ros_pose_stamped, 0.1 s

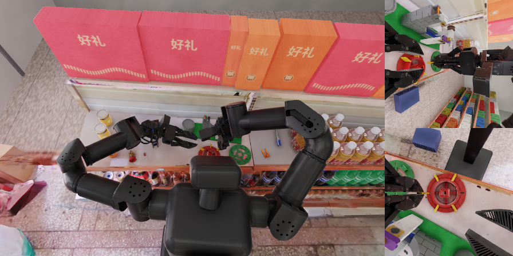R 361 -71 65, 0 0 -100, 92 40 0, 4. L 358 65 110, -2 -93 -37, -100 2 -1, 32. Camera -167 46 1088, 53 3 -85, 8 -100 1
right_pose: {position: {x: 0.3608, y: -0.0710, z: 0.0653}, orientation: {x: -0.549, y: -0.836, z: 0.000, w: 0.002}}
right_gripper: {position: 0.0035}
left_pose: {position: {x: 0.3583, y: 0.0654, z: 0.1099}, orientation: {x: 0.576, y: -0.593, z: 0.397, w: 0.400}}
left_gripper: {position: 0.0316}

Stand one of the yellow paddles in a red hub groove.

right_pose: {position: {x: 0.3602, y: -0.0704, z: 0.0603}, orientation: {x: -0.548, y: -0.836, z: 0.000, w: 0.002}}
right_gripper: {position: 0.0000}
left_pose: {position: {x: 0.3582, y: 0.0654, z: 0.1098}, orientation: {x: 0.575, y: -0.593, z: 0.397, w: 0.400}}
left_gripper: {position: 0.0321}
